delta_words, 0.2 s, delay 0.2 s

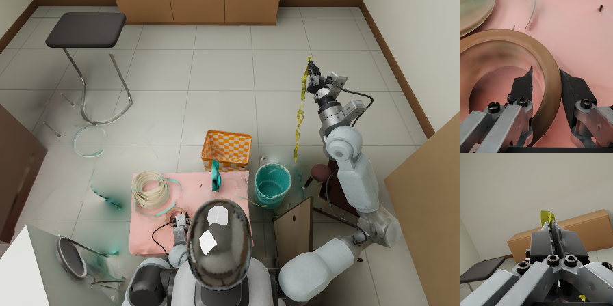R 261 531 698, -21 -19 96, 90 34 26, 3. L -238 1260 454, -14 56 82, 99 -1 17, 22. Camera 1756, 0 84 55, 100 0 0

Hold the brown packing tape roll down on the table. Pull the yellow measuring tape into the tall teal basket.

R left 4 up 15 tipaway 1 cw 1 close 3 L down 7 away 2 tipaway 0 close 22
